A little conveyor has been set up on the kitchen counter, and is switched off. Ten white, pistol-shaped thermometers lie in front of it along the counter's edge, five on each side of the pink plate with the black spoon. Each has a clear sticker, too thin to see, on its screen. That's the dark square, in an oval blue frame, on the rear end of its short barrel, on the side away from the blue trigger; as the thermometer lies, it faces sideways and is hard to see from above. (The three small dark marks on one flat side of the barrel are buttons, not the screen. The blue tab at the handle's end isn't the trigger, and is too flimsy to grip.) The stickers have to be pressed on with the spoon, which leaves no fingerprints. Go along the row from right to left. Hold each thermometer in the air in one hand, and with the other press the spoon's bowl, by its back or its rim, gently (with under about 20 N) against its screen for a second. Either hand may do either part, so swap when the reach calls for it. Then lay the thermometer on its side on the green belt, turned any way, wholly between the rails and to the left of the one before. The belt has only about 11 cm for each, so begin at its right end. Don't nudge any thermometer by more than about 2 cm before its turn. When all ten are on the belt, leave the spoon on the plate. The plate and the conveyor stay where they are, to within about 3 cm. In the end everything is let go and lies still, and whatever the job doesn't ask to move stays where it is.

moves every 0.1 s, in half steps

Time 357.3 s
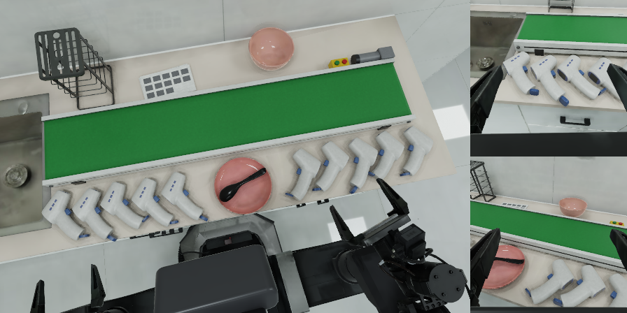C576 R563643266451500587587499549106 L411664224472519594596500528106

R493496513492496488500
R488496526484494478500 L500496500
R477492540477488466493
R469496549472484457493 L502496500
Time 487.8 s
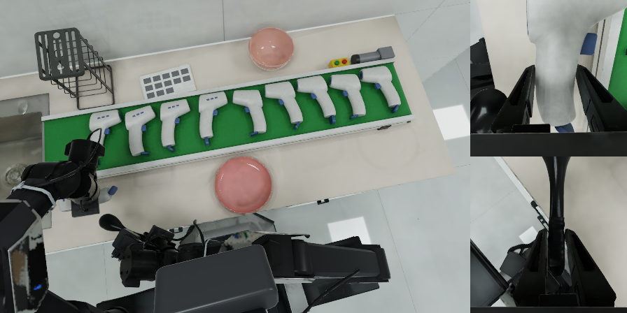C576 R441688242440575529544500590015 L410687269471596495475498597040

R452502522 L566480553502452492490
R469500528 L551484540501466494490
R481498533 L536486530503476495490
R491498521 L517490516503488497490
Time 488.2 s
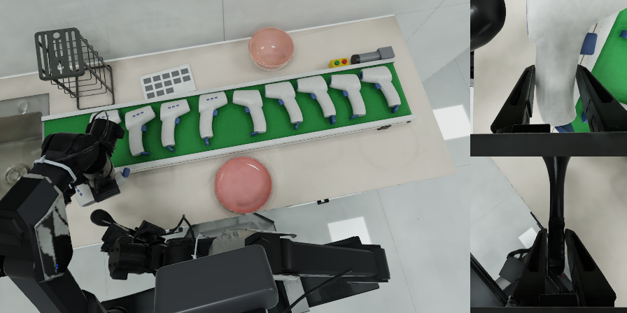C576 R436689245440574530545500590015 L419685275477597489453498588040

R496498511 L505494507
R497498505 L500494502
R499500504 L500494500
R499498504 L500494500
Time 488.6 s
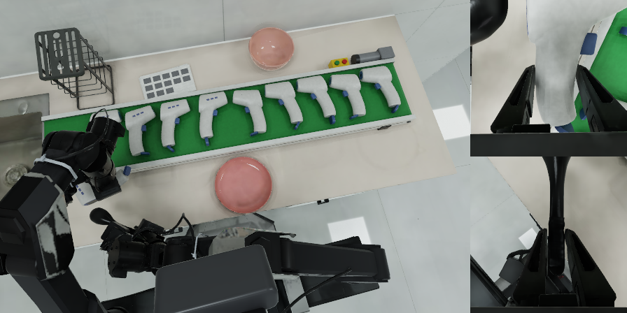C576 R436689245440574530545500589015 L419685276477597490452498588040

R499498504 L500494500
R499500504 L500496500
R499500504
hold
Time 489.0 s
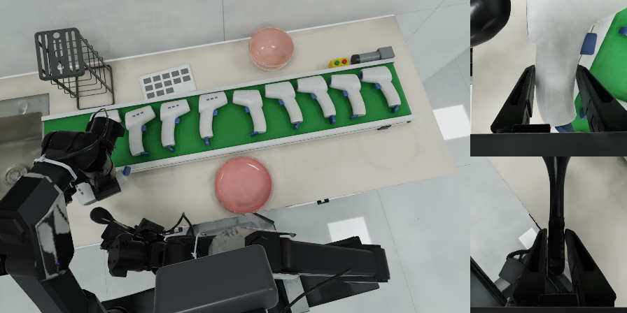C576 R436689246440574530545500589015 L419685276477597490453498588040

hold
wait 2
R501488513
R503478523
R500482527
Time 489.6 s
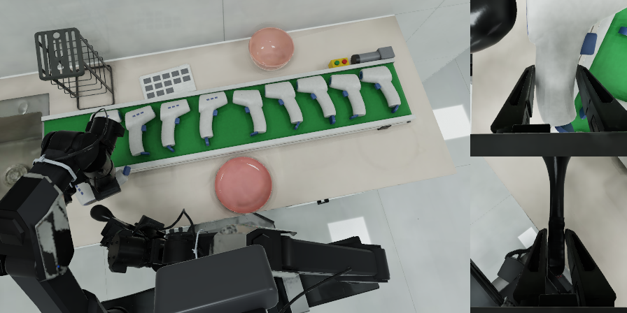C576 R436687248441575530544500590015 L419685276477597490453498588040

R496488520
R493496513
R494500511
R492502517
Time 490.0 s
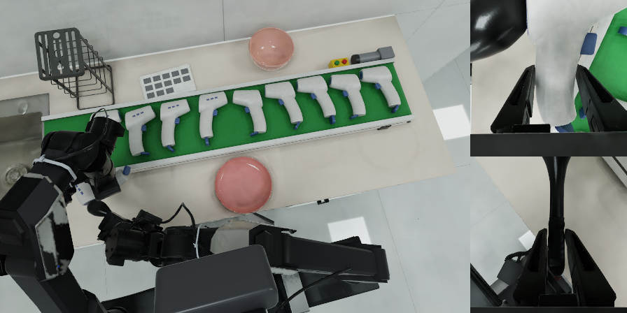C576 R435685251440574529544500590015 L419685276477597490453498588040

R490502527
R493502521
R497504516 L503500497
R497502514 L506500493
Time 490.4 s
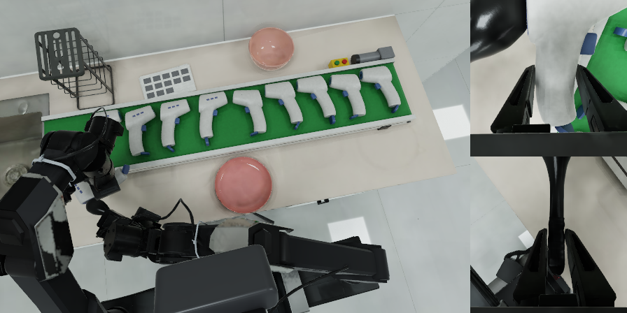C576 R434686252440575528543500590015 L418684277476597491453497588040

R497500514 L503500495
R497500514 L503500495
R497500514 L503500497
R497498514
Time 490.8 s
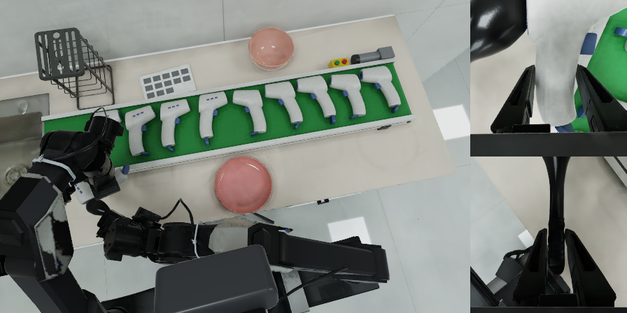C576 R434687252441576528543500590015 L419684277477597491453497588040

R497496512
R497496512 L503502497
R497496512 L503502497
R497494512 L503500497
R497494512 L503502497
R497494512 L503502497
R497494512 L503502497
R507496497 L503502497
R516496483 L503502497
R522494472
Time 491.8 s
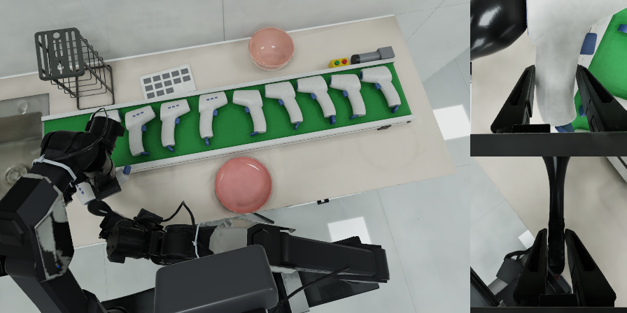C576 R436687251440575529544500590015 L420684276478597490453498588040

R524492466 L496500501
R548498486498516498490 L478502516503516505490
R573508503495528497490 L466502525503534507490
R610516520493542494490 L450504534505550507490
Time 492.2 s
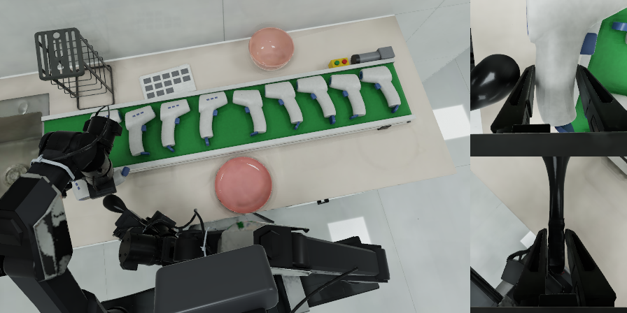C576 R443687251444575536556502583015 L417685277475597492465499593040

R635518529491554492490 L440504540507562506490
R649518532490558490490 L436502541509564506490
R648518536490556490490 L434500541509562508490
R649520538490556490490 L436500541507562508490
